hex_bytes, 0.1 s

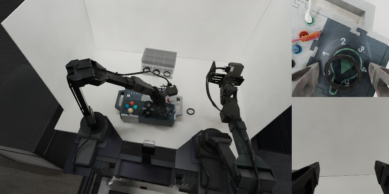R 353 603 584, 12 3 99, 99 6 -12, 67. L 100 849 506, 42 90 10, 25 -1 -97, 61. Camera 976, 0 83 56, 100 0 0

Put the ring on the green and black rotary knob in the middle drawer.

8008008008008008000008057FE7FD800800800170
